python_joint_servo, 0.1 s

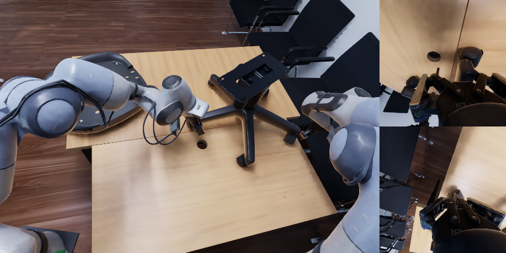R joints 0 29 -20 -112 22 143 -72, 599 -591 80, 9 3 -100, -61 79 -3, 14. L joints -7 49 -34 -98 18 161 26, 580 -96 58, 13 -42 -90, 93 37 -4, 88. Camera 13 -8 912, 54 -4 -84, 11 -99 12
right.servo_j([0.001, 0.507, -0.349, -1.963, 0.390, 2.488, -1.264])
right.gripper.move(0.014)
left.servo_j([-0.123, 0.854, -0.586, -1.716, 0.314, 2.804, 0.448])
left.gripper.move(0.088)

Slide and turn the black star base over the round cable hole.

right.servo_j([-0.025, 0.546, -0.289, -1.914, 0.432, 2.463, -1.304])
left.servo_j([-0.097, 0.815, -0.609, -1.801, 0.285, 2.830, 0.413])
